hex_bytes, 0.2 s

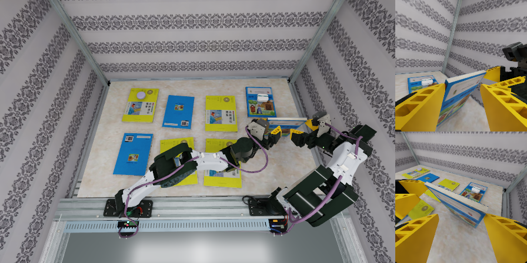R 405 637 377, -45 38 81, 87 -1 49, 77. L 289 636 388, 71 -18 68, 63 -28 -73, 58. Camera 848, -1 87 49, 100 1 0

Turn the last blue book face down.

6EC7006F38525D09762C485C8D57358B672868161D
